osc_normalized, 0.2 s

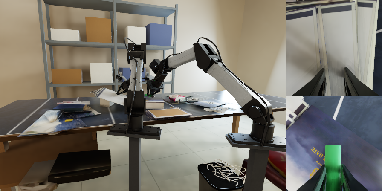R 424 235 88, 43 46 -78, 74 -68 0, 23. L 433 451 88, -11 76 -64, 99 14 -1, 29. Camera -602 85 275, 97 18 -19, 19 -98 1

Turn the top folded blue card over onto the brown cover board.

[0.000, 0.000, 0.000, 0.000, 0.000, 0.000, 0.76, -0.008, -0.002, -0.003, -0.006, -0.023, 0.017, 0.39]
